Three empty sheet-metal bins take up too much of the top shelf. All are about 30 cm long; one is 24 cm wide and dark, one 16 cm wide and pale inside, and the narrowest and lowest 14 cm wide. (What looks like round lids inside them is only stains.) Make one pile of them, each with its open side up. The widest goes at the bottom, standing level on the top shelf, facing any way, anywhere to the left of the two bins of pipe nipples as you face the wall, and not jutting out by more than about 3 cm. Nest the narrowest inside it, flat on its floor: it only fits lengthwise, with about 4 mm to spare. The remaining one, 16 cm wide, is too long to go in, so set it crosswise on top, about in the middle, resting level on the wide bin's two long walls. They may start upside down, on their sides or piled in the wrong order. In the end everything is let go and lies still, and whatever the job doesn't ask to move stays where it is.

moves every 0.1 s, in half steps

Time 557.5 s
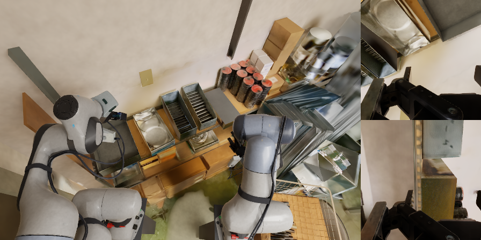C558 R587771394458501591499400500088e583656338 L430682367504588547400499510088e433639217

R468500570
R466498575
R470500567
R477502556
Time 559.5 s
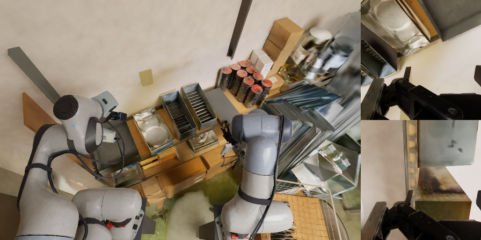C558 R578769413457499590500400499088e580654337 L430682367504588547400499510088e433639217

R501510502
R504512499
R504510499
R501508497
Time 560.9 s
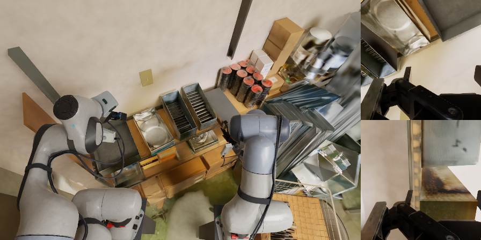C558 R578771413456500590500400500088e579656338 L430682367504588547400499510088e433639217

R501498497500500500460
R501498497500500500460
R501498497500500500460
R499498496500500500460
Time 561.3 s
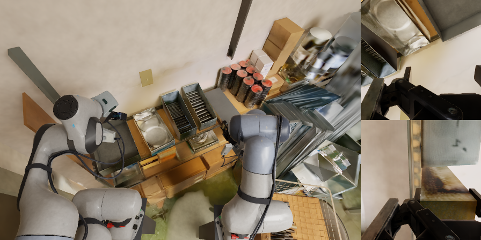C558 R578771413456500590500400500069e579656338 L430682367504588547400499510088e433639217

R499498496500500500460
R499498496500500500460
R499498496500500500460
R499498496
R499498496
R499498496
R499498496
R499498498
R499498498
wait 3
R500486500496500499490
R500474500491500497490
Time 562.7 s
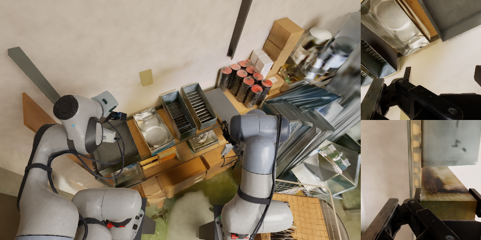C558 R578771413456500590500400500069e579654337 L430682367504588547400499510088e433639217

R502448499483500493490
R503424501473498490490
R508394504463496485490
R511374503454494483490
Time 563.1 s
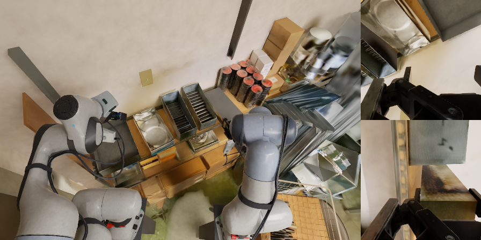C558 R579763414455512589494401511069e577643329 L430682367504588547400499510088e433639217

R515364501451494485490
R518360498451496485490
R520362502451496487490
R525362511454494488490
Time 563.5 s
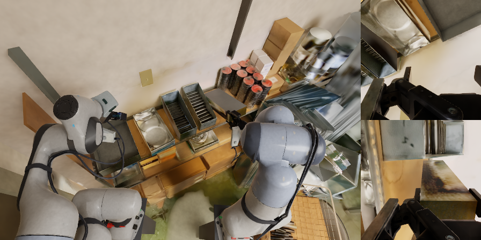C558 R581746413454538580486408536069e577623306 L430682367504588547400499510088e433639217

R528364527453494490490
R536362545453496492490
R539360561455498492490
R542360570457500491490
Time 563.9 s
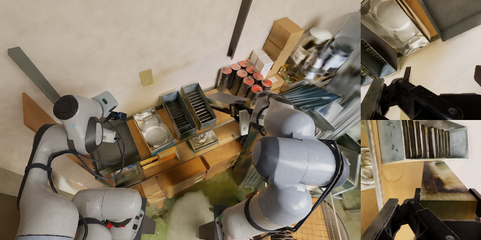C558 R583730414451560563482422560069e579616292 L430682367504588547400499510088e433639217

R540372571466500492490
R537384568472502492490
R530408558488502496490
R525426549
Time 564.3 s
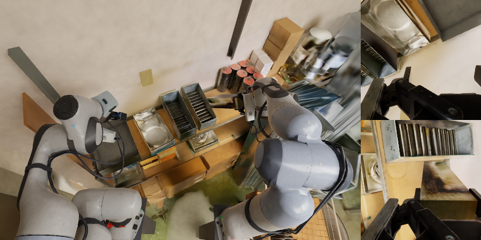C558 R586720418452572550480435573069e579616290 L430682367504588547400499510088e433639217

R521440544507500496490
R518444542509500495490
R517444545509500495490
R514444544509500497490
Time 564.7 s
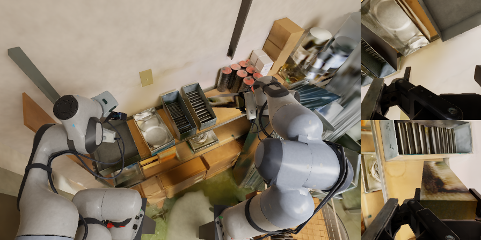C558 R587718419452572551480435573069e580616290 L430682367504588547400499510088e433639217

R510454537508500497490
R506470525506500498490
R502488512
hold
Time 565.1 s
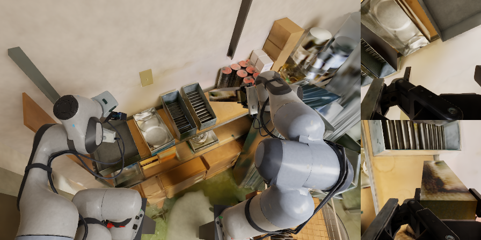C558 R588712423453570553479433571069e580616290 L430682367504588547400499510088e433639217

R499510496
R499510496
R499506498
hold
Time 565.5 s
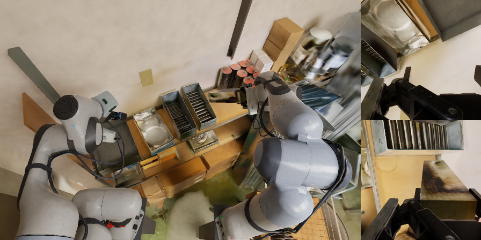C558 R588714423453571552479433572069e579616291 L430682367504588547400499510088e433639217

hold
R497494499
R497494499
R497494499
R497494499
R497468503494504500490 L500500500500500500472
R496440508485510499490 L500500500500500500472
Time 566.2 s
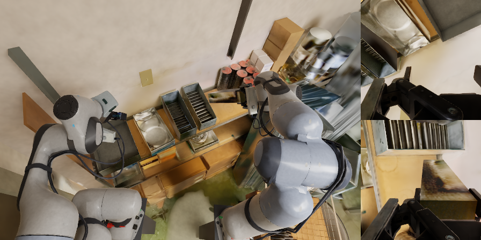C558 R589713423454573551479435573069e579616290 L430682367504588547400499510078e433639217

R492396515472518499490 L500500500500500500473
R486360521466524501490 L500500500500500500490
R475346525459530503490
R466348526453534505490
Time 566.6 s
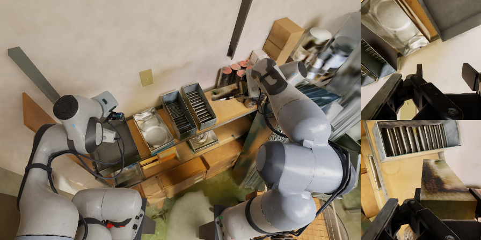C558 R587695426460582541488451586069e580615288 L430682367504588547400499510060e433639217

R453378524449536506490
R446410526445538506490
R437448532445540506490
R433476539443540506490
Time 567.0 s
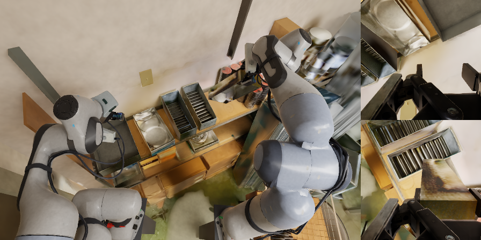C558 R578675425460588525508476597069e578616291 L430682367504588547400499510060e432639217

R428498545443540506490 L527504506500512500500
R427508545441540507490 L557508513503522501500
R425516542442540511490 L602514523503540503500
R421518541444542514490 L639520532505552503500
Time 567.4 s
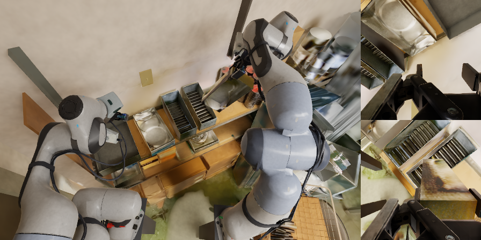C558 R566673426460591508528505596069e574621304 L437682368508588548402498520060e429638218

R423526536444540521490 L660524538505560503500
R428532532444540523490 L666526542503564501500
R435544526444538527490 L666526542503564501500
R438552523442538528490 L662524543503564503500
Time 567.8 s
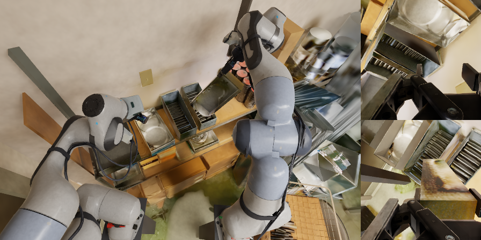C558 R555674428450586493544532584069e573630316 L461687372521587545413495549060e419632227

R440564516443538532490 L661520546503564503500
R441572511442536534490 L661516548501564504500
R441578507442536536490 L662516550501564504500
R439578501441536538490 L662516551501564502500
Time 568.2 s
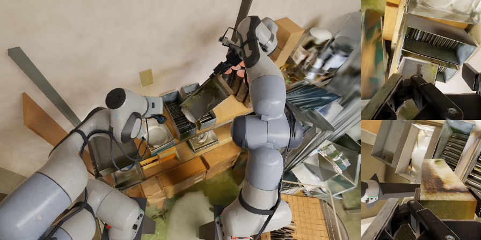C558 R547683429437576482551558564069e574637325 L484690376532587539433492574060e414623244

R441576499440536541490 L663518553503564501500
R439576493439538544490 L663518553503564503500
R446566489444534540490 L641516550503554503500
R453556486451530535490 L621512546503546503500
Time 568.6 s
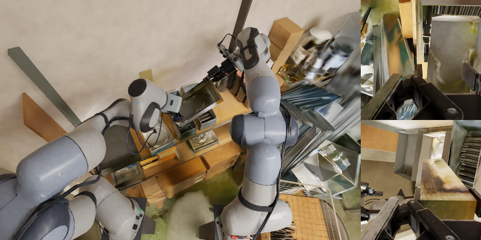C558 R539693429424561477550577540069e575641329 L506693381541587528459490591060e418615263

R469536489465522527490 L578504537503528501500
R479518492475516521490 L543498528502516499500
R486506496482512516490 L518492517501508497500
R489502497484510516490 L508488510501504496500
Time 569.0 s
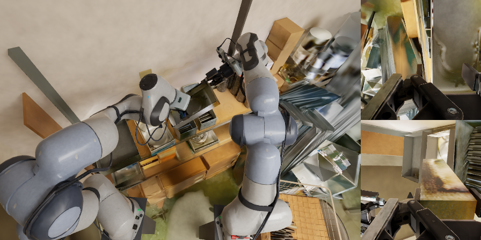C558 R537696428421556476548582532069e575642329 L513695384541588525467489594060e423613272

R489502497486510515490 L506488504
R489502497486510515490 L507488502
R491504497488508515490 L506492500
R495506497492504509490 L506494498
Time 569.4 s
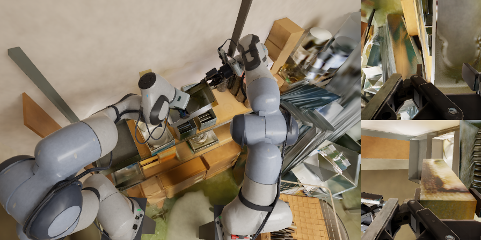C558 R536696428417551477545585527069e576642329 L514694385543587525467489594060e423613272

R497504497496502506490 L504498499
L501498497
hold
hold
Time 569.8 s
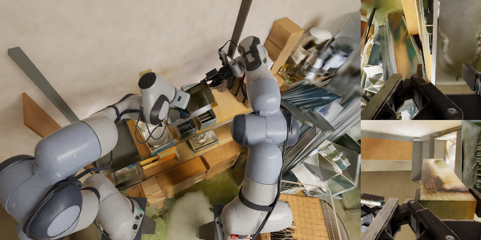C558 R536696428416549477543587525069e576642329 L514694385543587525468489594060e423613272

hold
hold
hold
L511526507500502500470
L524552515502502499470
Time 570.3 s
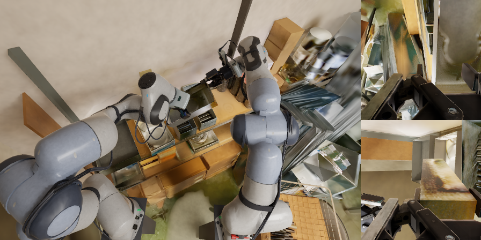C558 R536696428416548477543587525069e576642329 L515694385544586524468490594050e423613273

L530566522503502501471
L534580527503502501488
L533578529
L528570529
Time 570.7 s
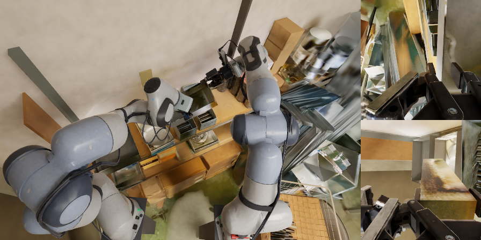C558 R536696428416549477543587525069e576642329 L519703387545586524470490595029e428612278

L521552525
L518540522
L515530520
L515526520
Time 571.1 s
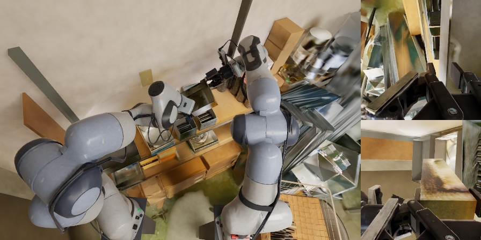C558 R536696428416549476543587525069e576642329 L521709388545586523470490595029e432612282

L513524519
L513524519
L513524519
L513526519
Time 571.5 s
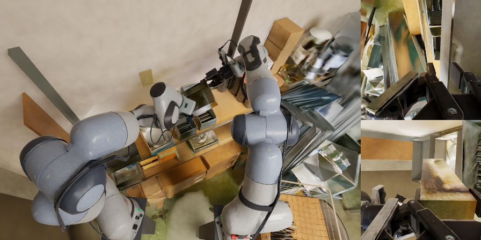C558 R536696428416549476543587525069e576642329 L523711389545586523470490595029e434612284

L510522518
L508518516
L507512515
L504508513
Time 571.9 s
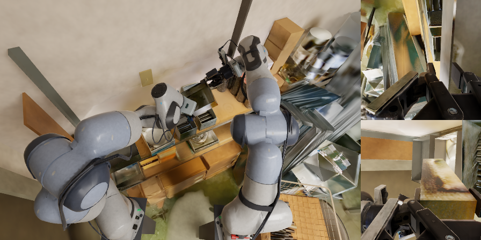C558 R536696428416549476543587525069e576642329 L523713389544586523470490595029e436612285

L504508511
L504508511
L503508509
L503508508
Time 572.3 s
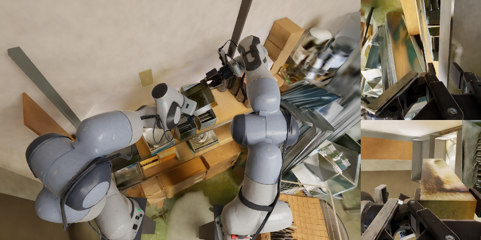C558 R536696428416549476543587525069e576642329 L524713391544586524469489595029e437612286

L501504504
hold
hold
hold
